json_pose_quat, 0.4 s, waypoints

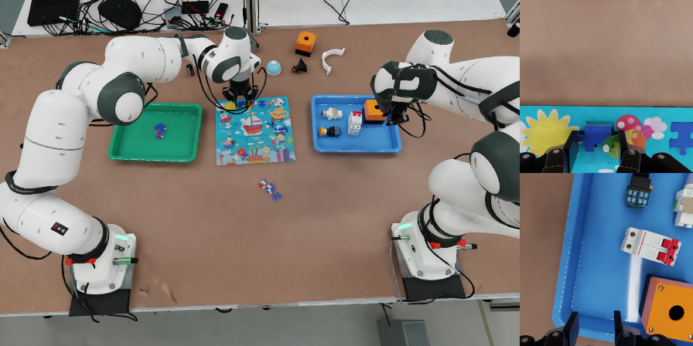R 370 -449 152, 0 0 -100, 99 14 0, 36. L 560 66 18, -1 1 -100, 3 -100 -1, 41. Camera -233 9 1076, 41 0 -91, -4 -100 -1
{"right": {"position": [0.370, -0.449, 0.152], "rotation": [0.001, -0.656, -0.755, -0.001], "gripper": 0.036}, "left": {"position": [0.560, 0.066, 0.018], "rotation": [0.003, -1.000, -0.014, 0.005], "gripper": 0.041}}

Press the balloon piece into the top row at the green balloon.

{"right": {"rotation": [0.002, -0.656, -0.755, -0.001]}, "left": {"position": [0.561, 0.065, 0.017], "rotation": [0.000, -1.000, -0.010, 0.003], "gripper": 0.030}}
